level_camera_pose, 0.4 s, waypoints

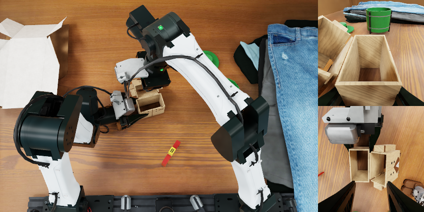R -17 700 307, -21 98 -5, -27 -1 96, 41. L -33 826 273, 93 22 28, 28 1 -96, 46. Camera 866, 2 95 32, 100 -2 0
R496675327479598495473499596041 L492706318593522528528501404046

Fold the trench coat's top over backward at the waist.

R496674327479598495471499596042 L492702323595520526528490405041
